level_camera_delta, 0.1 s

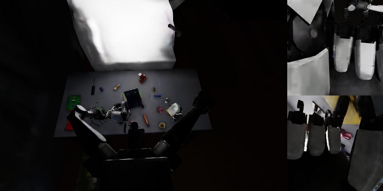R 278 1180 483, 0 100 3, 47 2 -88, 21, tips 40 98 69, 41 50 76, 24 76 9, 40 74 -4, 55 73 -17. L -110 1167 506, 63 72 30, 74 -44 -51, 0, tips 34 -83 68, 32 -56 70, 19 -71 12, 33 -72 -1, 47 -71 -13. Camera 1194, 1 88 48, 100 -1 0

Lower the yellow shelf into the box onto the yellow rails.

R500500496499500500506t500499500i500501500 L497522495497500508500t500500500i500500500
